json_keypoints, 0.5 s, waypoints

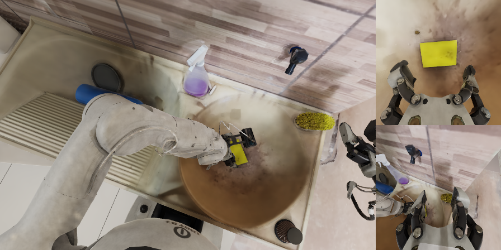R 467 -292 268, 86 40 -31, 42 -91 1, 63. L 393 -108 -135, 22 -45 -87, -83 -55 7, 119. Camera 231 25 705, 24 9 -97, 34 -94 0
{"right": {"points": [364.1, -340.1, 306.0, 450.1, -254.7, 268.1, 484.9, -329.6, 268.6]}, "left": {"points": [366.2, -54.5, -30.9, 334.8, -146.7, -129.7, 450.6, -69.7, -139.9]}}

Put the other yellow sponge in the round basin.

{"right": {"points": [364.2, -340.4, 305.8, 450.2, -255.2, 268.1, 484.9, -329.5, 268.5]}, "left": {"points": [364.7, -32.6, 20.1, 334.1, -125.6, -78.5, 450.2, -47.7, -88.4]}}
